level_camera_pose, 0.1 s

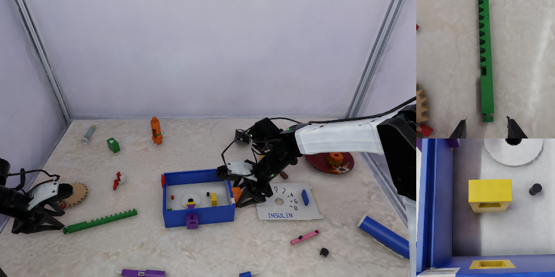R 82 605 475, -56 83 -7, -11 1 99, 54. L -386 606 403, 54 82 18, 30 1 -95, 34. Camera 665, 0 64 77, 100 0 0
R521651369444583493489501599054 L404652351554582518530501405034

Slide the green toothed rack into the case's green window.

R521651369444583493489501599050 L407657352554582518532500405036
